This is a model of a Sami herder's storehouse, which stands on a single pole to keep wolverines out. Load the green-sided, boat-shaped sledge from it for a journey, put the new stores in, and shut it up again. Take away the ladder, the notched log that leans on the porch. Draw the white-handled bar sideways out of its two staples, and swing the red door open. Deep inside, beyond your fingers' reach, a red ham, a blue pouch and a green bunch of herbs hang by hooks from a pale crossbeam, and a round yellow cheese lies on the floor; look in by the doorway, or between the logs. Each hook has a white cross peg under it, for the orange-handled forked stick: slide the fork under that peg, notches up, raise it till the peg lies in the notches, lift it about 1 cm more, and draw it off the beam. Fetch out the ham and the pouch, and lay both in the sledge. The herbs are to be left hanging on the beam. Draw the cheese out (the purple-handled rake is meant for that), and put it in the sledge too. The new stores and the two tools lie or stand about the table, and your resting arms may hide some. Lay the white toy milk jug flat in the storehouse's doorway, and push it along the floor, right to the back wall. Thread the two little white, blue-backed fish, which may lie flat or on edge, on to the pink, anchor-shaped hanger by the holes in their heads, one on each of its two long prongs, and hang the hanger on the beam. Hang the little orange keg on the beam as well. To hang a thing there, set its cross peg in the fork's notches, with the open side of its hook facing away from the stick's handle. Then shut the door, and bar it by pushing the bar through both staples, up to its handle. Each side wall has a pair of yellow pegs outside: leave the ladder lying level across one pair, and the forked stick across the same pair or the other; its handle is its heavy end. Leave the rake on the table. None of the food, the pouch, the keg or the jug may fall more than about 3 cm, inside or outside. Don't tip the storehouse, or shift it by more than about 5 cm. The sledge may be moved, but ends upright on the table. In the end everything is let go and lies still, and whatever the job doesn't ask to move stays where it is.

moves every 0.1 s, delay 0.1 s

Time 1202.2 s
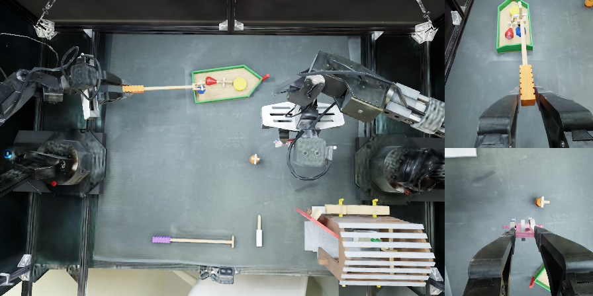C586 R530658262502590457400502500020 L430681298580559512512503401016

L501507500496499499490
L501507501495498500490
L501507501495498500490
L501507501496498500490
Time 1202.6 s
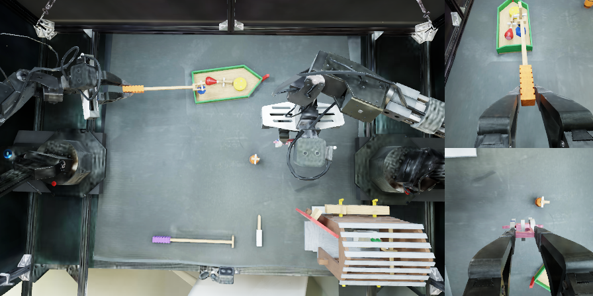C586 R530658262502590457400502500020 L430681298580559512512503401016

L501506501496499499490
L501507501496498499490
L501506501496499499490
L501507501496498500490
L501507501496498500490
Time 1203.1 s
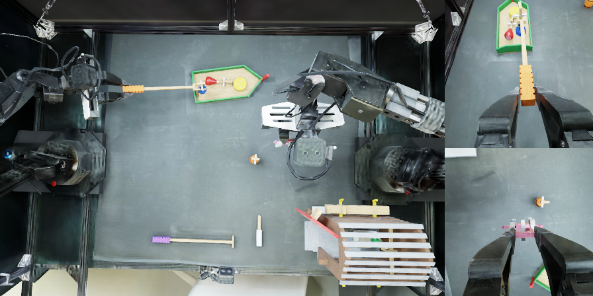C586 R530658262502590457400502500020 L430681298580559512512503401016

L501507501496498500490
L501507500496499499490
L501506501496499499490
L501506501496498499490
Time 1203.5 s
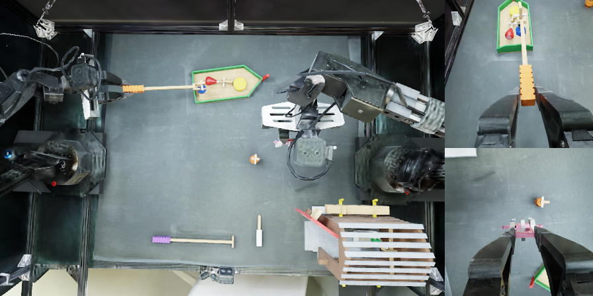C586 R530658262502590457400502500020 L430681298580559512512504401016

L501507501495498500490
L501507500495498500490
L501507501496498499490
L501507501496499499490
